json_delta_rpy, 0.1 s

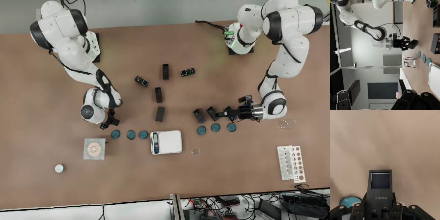R 466 -367 56, 6 11 -99, -88 48 0, 41. L 496 259 291, 3 -100 0, 0 0 -100, 68. Camera 584 -39 1525, -11 1 -99, 7 100 0

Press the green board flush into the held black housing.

{"right": {"position": {"x": 1.2, "y": 2.2, "z": -1.5}, "rotation": {"roll": -2.4, "pitch": 1.2, "yaw": -0.1}, "grip": 0.01}}
